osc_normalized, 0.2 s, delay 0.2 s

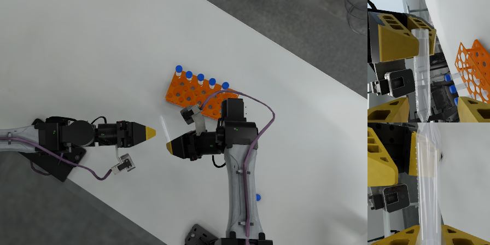R 203 -19 193, -53 73 -44, 44 -21 -87, 15. L 198 47 194, 57 -79 -23, -8 23 -97, 40. Camera 211 -50 971, 8 5 -100, 55 -84 0

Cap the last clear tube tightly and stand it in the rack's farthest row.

[0.004, -0.002, 0.005, 0.003, -0.018, 0.000, 1.00, 0.003, -0.005, 0.000, -0.002, -0.003, -0.005, 0.14]
